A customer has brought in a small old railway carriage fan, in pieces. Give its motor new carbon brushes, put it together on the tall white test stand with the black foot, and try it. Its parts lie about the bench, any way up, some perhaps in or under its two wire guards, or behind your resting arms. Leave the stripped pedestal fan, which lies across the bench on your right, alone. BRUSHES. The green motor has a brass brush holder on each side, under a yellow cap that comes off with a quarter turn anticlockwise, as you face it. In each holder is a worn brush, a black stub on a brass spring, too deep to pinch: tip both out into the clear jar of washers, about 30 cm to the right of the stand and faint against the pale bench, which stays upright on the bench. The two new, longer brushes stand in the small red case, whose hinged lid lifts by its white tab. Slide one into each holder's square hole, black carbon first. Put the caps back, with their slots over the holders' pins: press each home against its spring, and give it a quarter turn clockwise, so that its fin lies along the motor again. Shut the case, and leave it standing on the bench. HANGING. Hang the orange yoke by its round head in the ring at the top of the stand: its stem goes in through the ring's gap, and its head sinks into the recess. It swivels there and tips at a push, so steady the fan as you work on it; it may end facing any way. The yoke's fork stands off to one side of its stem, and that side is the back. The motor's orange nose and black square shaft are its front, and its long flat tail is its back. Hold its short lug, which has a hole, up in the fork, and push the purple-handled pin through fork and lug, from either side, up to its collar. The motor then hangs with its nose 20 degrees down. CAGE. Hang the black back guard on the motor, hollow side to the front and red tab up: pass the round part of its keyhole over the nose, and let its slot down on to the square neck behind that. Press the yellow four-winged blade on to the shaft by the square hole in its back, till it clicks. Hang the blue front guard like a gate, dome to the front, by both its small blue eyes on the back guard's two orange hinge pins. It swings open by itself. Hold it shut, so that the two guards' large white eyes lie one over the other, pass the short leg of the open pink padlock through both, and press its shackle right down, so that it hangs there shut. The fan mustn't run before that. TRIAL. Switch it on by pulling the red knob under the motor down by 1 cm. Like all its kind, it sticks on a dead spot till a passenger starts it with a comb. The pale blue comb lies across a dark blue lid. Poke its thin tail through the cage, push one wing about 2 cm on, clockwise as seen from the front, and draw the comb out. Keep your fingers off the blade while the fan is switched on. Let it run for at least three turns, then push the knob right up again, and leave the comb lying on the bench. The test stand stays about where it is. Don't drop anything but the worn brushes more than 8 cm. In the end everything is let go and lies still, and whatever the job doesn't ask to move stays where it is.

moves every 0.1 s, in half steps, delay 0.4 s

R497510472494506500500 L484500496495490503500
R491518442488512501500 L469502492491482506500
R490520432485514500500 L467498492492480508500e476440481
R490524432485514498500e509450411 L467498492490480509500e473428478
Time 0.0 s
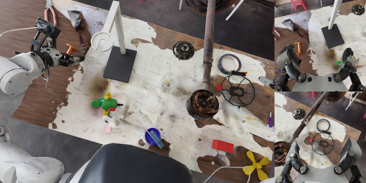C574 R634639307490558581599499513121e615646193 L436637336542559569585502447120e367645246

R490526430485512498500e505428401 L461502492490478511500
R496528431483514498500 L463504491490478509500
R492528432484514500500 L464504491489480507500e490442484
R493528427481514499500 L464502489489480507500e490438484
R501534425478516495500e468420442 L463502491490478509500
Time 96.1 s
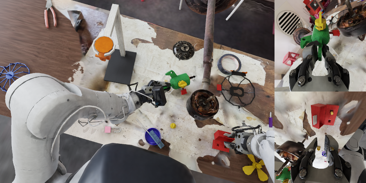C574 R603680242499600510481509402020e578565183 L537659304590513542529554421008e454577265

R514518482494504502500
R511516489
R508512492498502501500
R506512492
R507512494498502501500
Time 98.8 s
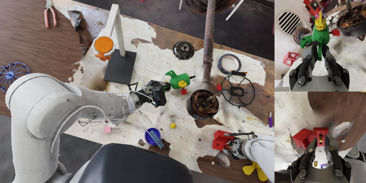C574 R611701234499600501474501403014e587571198 L537659304590513542529554421008e454577265

R498500501500498500494
hold
hold
hold
hold
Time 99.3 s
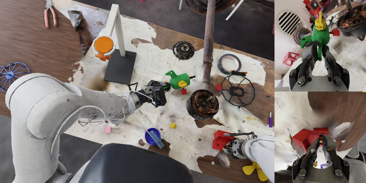C574 R611701234499600501475501403007e587571197 L537659304590513542529554421008e453577266

R498478501 L497500503484496496493
R498456501 L495500505470494489493
R495446512506494498494 L495498503465494486493
R488450518509488495494 L495502503462494489493
R479444522509484495494 L495502503468494490493
R474438528511480495494 L497498503475496490493
R475434530513478494494 L496502499475496492493
R484460517507488496494 L498500501484496496493
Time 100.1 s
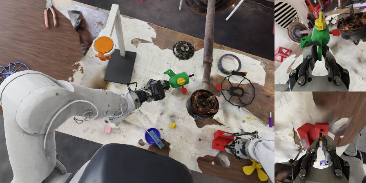C574 R610694235500600503478503402007e582568193 L536660305589516542535535413008e449577268

R482460519509488495494 L499500498484498494493e474508513
R474448526511480495494 L498500499477498492493e467510517
R475440530513478494494 L497500503475496492493
R473442530513478494494 L497500503475496490493
R469442531513478494494 L497500503473496491493
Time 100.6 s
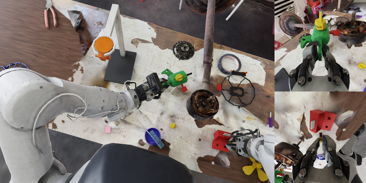C574 R604681241502599511494511401007e574563184 L535660306588520543540515410008e442578270

R472448528513480494494 L497500503477496492493
R473450530512478493494 L499496502477496490493
R468448535514474492494 L496500501470494489493
R474456528513480494494 L497500503477496492493
R472458528513480494494 L498498501475496492493
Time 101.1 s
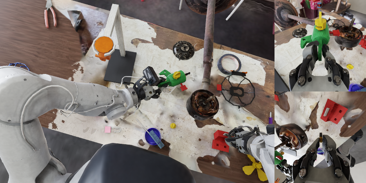C574 R597667248503597522514522403007e568561175 L533661306588523541544492410008e435579273

R466454534515474494494 L497500503468494490493
R474464526511480495494e506508478 L499496502479496491493
R472466528511478495494e511508480 L499498502477496492493
R465458538515472494494 L498500501468496490493e464520512
R477470529512482497494 L497498503479498491493e472518510
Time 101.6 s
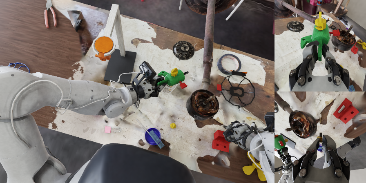C574 R589656256503594534535531412007e565561168 L532661307588526539546468417008e429581275

R474474528513480494494 L497496503479496491493
R464468536517472493494 L497500503468494490493
R455468541517468493494 L497498503463494487493
R456472543517468493494 L497498503463494487493
R457478542519468493494 L495498503465494486493
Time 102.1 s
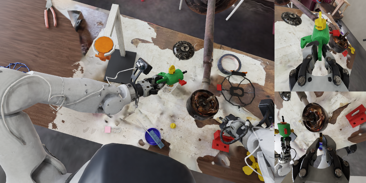C574 R582647264500590544553537424007e566563164 L531662307589528537546448428008e422585276

R457484542518468491494 L495496505465494486493
R457492540516468491494 L495498505463494487493
R457498540517468493494e535508522 L497496503463494487493
R457504540517468493494e538508527 L497496503465494486493
R455508539515468494494 L497496503465494486493
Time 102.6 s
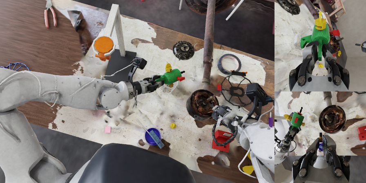C574 R571640275491582557575543450007e570564164 L530663308589531532544424452008e416589278

R455514539515468494494 L495498505463494487493
R457516542517468493494 L497496505463494487493e472532505
R459522542517468493494 L497496505465492486493
R457528540515468494494 L495496503465492486493
R457536540515468494494 L494498502465494486493
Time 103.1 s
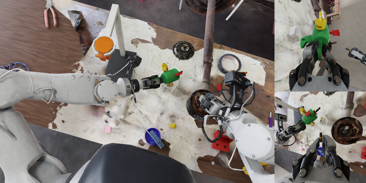C574 R560640285479573565589542482007e576565170 L529663309591532527537409483008e409594279

R463536539515472494494 L497498503468496488493
R477526523507484496494 L499498502479498491493
R482522519505486497494 L497496505479496491493
R481520522509484495494e516512537 L497496503472494489493
R488520516506490498494e514512529 L497498503479496491493
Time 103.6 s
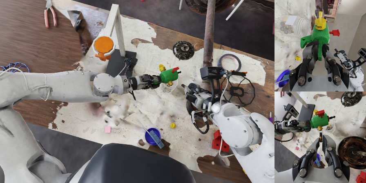C574 R548646296463564567592536516007e581566184 L527663309592531523527405516008e404601280

R490514515 L498498501484498494493
R492512517 L498496501484498494493
R493512514 L498496501486498493493
R495510512 L499498502488498495493
R497508511 L500498500491498496493
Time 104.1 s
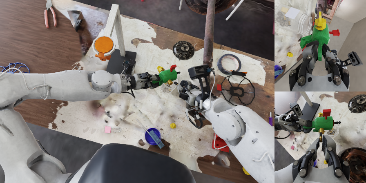C574 R543651301457561566590532529007e584568193 L527664310594529520520409536008e401604280

R497506511 L500496500493498496493
R500504508 L498496501481496491493
R501500504 L496496501468496488493
R503500503 L495498503463494487493
R503498503 L495496505465494486493
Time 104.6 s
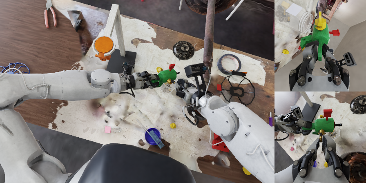C574 R541654303456561566590532530007e584569197 L526663310594528519517413547008e400606280

R503498503 L497498503481496493493
R503498503
L502496499
L501496498
L501496498
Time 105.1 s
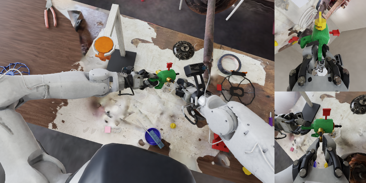C574 R541654304456561566590532530007e583569198 L525663310596525516507428569008e398610280

L501496498
L502496499
L502496499
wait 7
R498504499
R497506497498498499494
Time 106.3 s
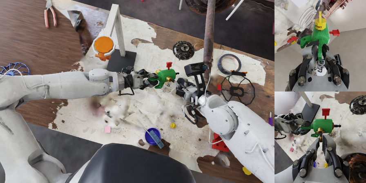C574 R541654304457561566590532530007e583569198 L525663310596524517506428569008e398611280

R496506499
R495506503
R495506503
R497504503
R493506506
R492508510
R496506507
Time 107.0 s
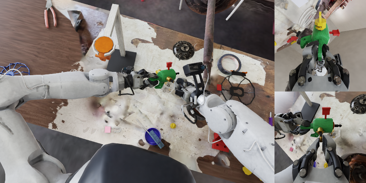C574 R541655304457562565590531530007e583569199 L525663310596524517506428569008e398611280

R496506507
R494508508
R495506505
R496506507
R494508510
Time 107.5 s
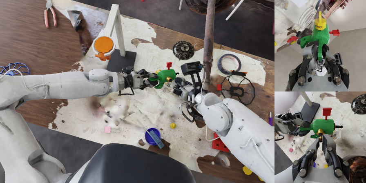C574 R539657306457562565590532530007e583570202 L525663310596524517506428569008e398611280

R496508507
R499504502
hold
hold
hold
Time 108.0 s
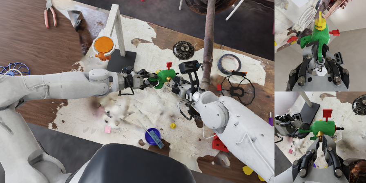C574 R538659308457562565590532530007e582570205 L525663310596524517506428569008e398611280

R500500500500500500514
R500500500500500500514
R500500500500500500511
hold
hold
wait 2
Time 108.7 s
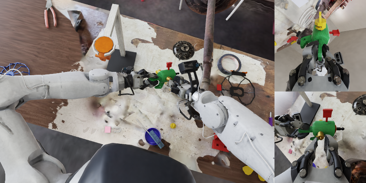C574 R538659308456562565590532530019e582570205 L525663310596524517506428569008e398611280

R513480480
R527462460
R520470468503494497500
R508490483505486495500
R502504483504476491500
R505506480505470486500
R507506481504468484500
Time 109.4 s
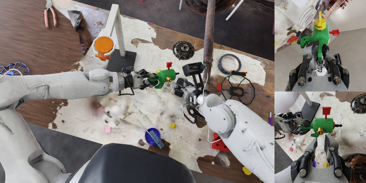C574 R541655304456562565590531531020e583569199 L525663310596524517506428569008e398611280

R507506481504468484500
R507508481506468484500
R507510480506468484500
R505510480505468486500
R505510480505468486500e521516503
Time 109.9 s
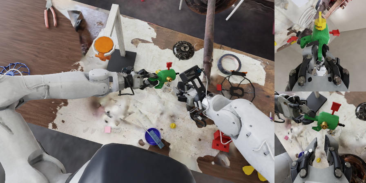C574 R541655299448565555582519554020e585570197 L525663310596524517506428569008e398611280

R506510482507468486500e523518502
R501508481507468486500
R501510481507468486500
R501510481505466486500
R501512481505466486500
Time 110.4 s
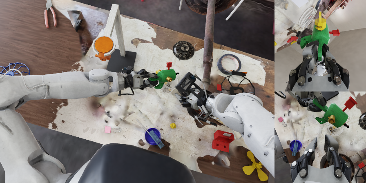C574 R542658293443571542563504578020e588572198 L525663310596524517506428569008e398611280

R502512483507468486500
R501514481507468486500e526524503
R501514481507466486500e526526505
R501514479505466486500
R501514479505468486500
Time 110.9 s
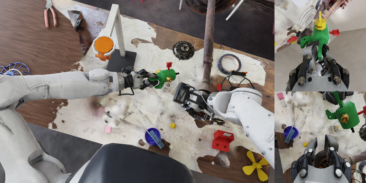C574 R542661287443577528536493593020e592575200 L525663310596524517506428569008e398611280

R501516481507468486500
R501518481507466486500
R501518479505466486500
R501518479505466486500e497502511
R501520481507466486500e489492511
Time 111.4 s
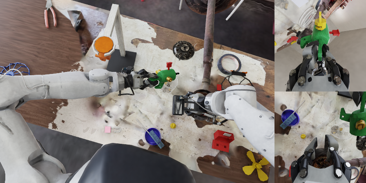C574 R543666282448584515504484599020e596580201 L525663310596524517506428569008e398611280

R505524478506468482500
R502524477504468484500
R500524475504466484500
R500524477504466484500e478484512
R498524478505466486500e466470513
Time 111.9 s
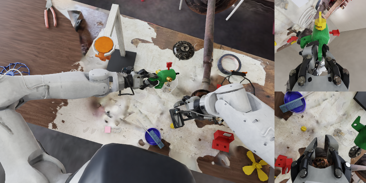C574 R544671277458590506470480594020e597582204 L525663310596524517506428569008e398611280

R508528477506466482500
R508528475504466482500
R502528477504466484500e464474512
R500528477504466484500e452464513
R510530475505468480500
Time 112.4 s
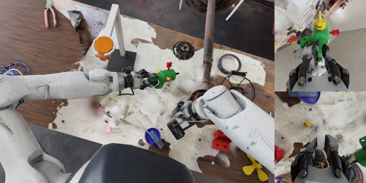C574 R545677271471596499440482578020e594580207 L525663310596524517506428569008e398611280

R508530475506468482500
R505528478504468484500
R504524482503474487500e466482511
R502520485504480491500e467482509
R508510492502490493500
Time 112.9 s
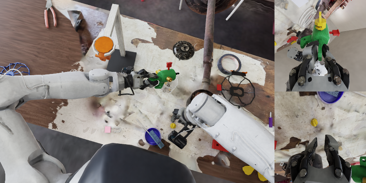C574 R546685266486599497417490555020e587576210 L525663310596524517506428569008e398611280

R504508493500492494500
R504512493502488493500
R502514491502486493500
R502514491502486493500
R502512491502486493500
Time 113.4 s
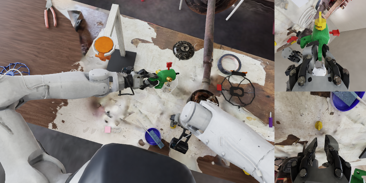C574 R547689263495600498408496539020e581573212 L525663310596524517506428569008e398611280

R500508492501490496500
R499504496
hold
hold
hold
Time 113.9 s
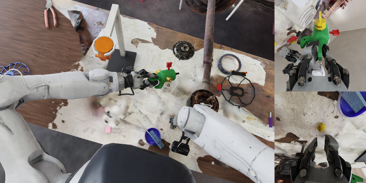C574 R548692261500600500404500529020e579573214 L525663310596524517506428569008e398611280

R500518500
R500534500
R499536496501500502500
R499530496
R501524496
R501518498
R501516498
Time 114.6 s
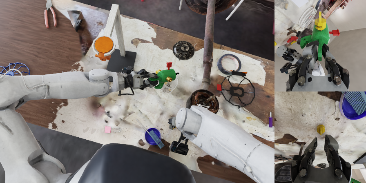C574 R547696261501600502404500527020e579574216 L525663310596524517506428569008e398611280

R502516499
R502516499
R502514499
R502508499
R502504501500502500480
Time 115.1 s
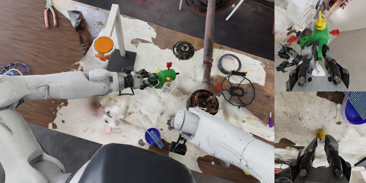C574 R547702261500600502404500526020e580577220 L525663310596524517506428569008e398611280

R502502501500502500480
R504500499500502500492
R504500499
R504502499
R503502497
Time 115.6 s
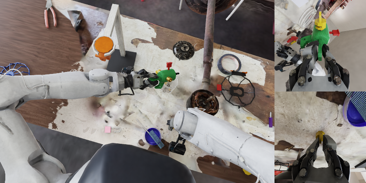C574 R547704261500600502404500527007e580578221 L525663310596524517506428569008e398611280

R503500497
R504500499
R504502499
R503502497
R503500497
R504500499
R504502499
R504502499
R503500497
R503500497
R504500499
R503502497
R504502499
R504480499
R503460497
R504448514509498502497
R498446525516494504497
R496428538525490508497
R494412549532486510497
R496408555534486512497
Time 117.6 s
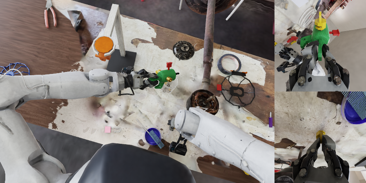C574 R547699261500600502404499527004e580576217 L525663310596524517506428569008e398611280

R498412554535486514497
R497420552535488514497
R497426551534488512497
R497432551534486512497
R499436552532486512497
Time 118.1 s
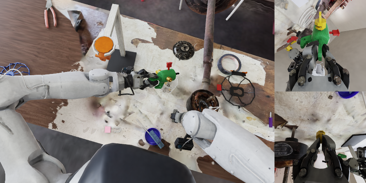C574 R545680272490596526402486513004e585572202 L525663310596524517506428569008e398611280

R499444552532488512497
R500448554535488514497
R499456552533488514497
R501462551533488514497e521520501
R501476541525490510497e514516507
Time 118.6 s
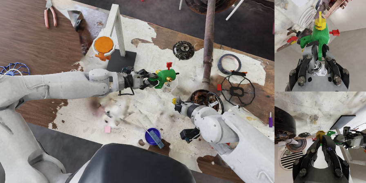C574 R543663286474582551404475493004e593575191 L525663310596524517506428569008e398611280

R506488530516494506497
R503492520510496506497
R502500514
R499508511
R495510512
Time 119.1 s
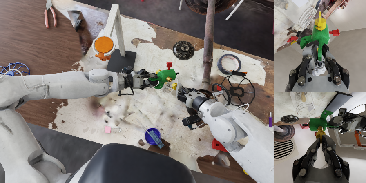C574 R542652298460562567409470473004e598579190 L525663310596524517506428569008e398611280

R495508512
R495508512
R497508511
R500504506
R503500503
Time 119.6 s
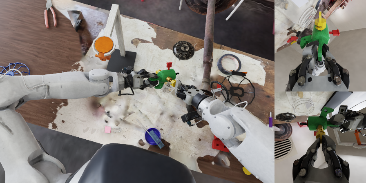C574 R541653301458560568410469471004e599581193 L525663310596524517506428569008e398611280

R503498503
hold
hold
hold
R505500503
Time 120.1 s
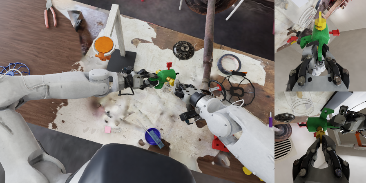C574 R540654302457560568410469471004e598581195 L525663310596524517506428569008e398611280

R507502502501504502497
R502508506
R496512509
R496510507
R498504507
R497504505
R497504505
R498506507
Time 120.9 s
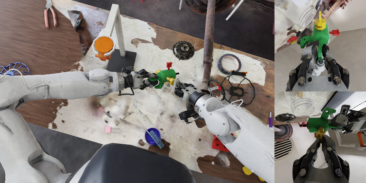C574 R540656304458559569409468472004e598581197 L525663310596524517506428569008e398611280

R497508511
R498506507
R498506507
R496508509
R496506507
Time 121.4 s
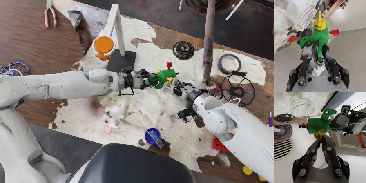C574 R539657305458559569409468472004e598581199 L525663310596524517506428569008e398611280

R499502504
hold
hold
hold
R502500499479528530497
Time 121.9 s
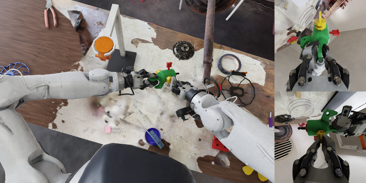C574 R538658307458559569409468472004e597582202 L525663310596524517506428569008e398611280

R502500499461554562497
R500500500457562572497
R500500500455562572497
R500500500455562572497
R501498502456562574497
R498498501457562572497
R500500500457562572497
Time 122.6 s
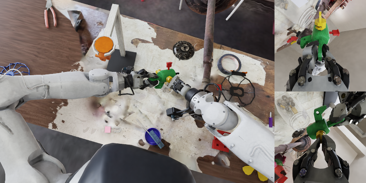C574 R538659307459560568430431519005e601587202 L525663311596524517506428569008e398611280

R500498500475534540517
R500498500494506510517
R501498502500500500512
hold
hold
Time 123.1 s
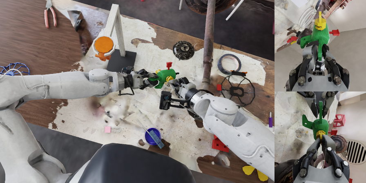C574 R538658307458561567505428569006e607594201 L525663310596524517506428569008e398611280

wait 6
R513482478
R526464458
R519470472
R524478481498498501500 L492500492508504500493
R536480474489494499500 L484500486515506502493
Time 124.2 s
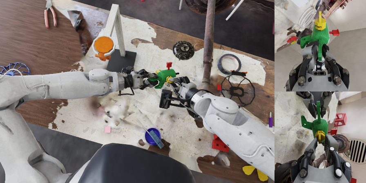C574 R538658307458561567507429570020e607595200 L525663310596524517506428570008e397611280

R553464475491494496500 L479500483519504503493e487482489
R560460478494492493500 L479498483524506504493e486482487
R563458479496492493500 L476500481524506504493
R541470489 L483498492513502503493
R542472493502496493500 L486500493513504503493
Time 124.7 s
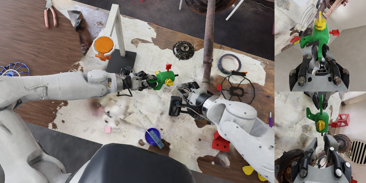C574 R545652298456566561503433574020e610597190 L523663308596523515508423564008e396610279

R556472483501490487500 L483500490521506503493
R567464486505490486500 L478500489523506502493
R542474493504494493500e494488479 L486498493515502500493
R527500478499504498500e492486469 L484498496515502500493
R534528456492512494500 L481500493521504503493
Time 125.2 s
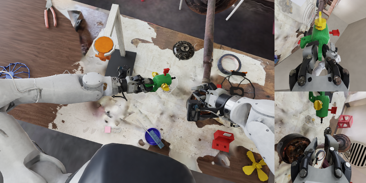C574 R558645293457572555492436577020e612599182 L519663304596524514514413548008e393608276

R535536445488512495500 L479500491523504502493
R518520468493506498500 L486498495513502501493
R517520471492508502500e488484472 L486500495513504503493
R526534456485514504500e482476463 L481500493523506502493
R532538448480516503500 L479498491525504502493
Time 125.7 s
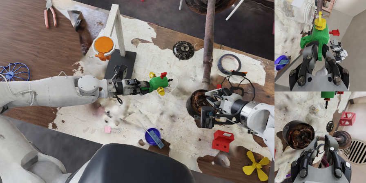C574 R569646286463576553489440579020e612600175 L515663302597522513518406530008e389607274

R537536451478514504500 L476498488525504502493
R541534454475510507500 L476496486528508503493
R538526465479510506500e466438497 L478498489521506503493
R547528465476510504500 L478498489523504502493
R550534462472508505500 L475498484530506502493
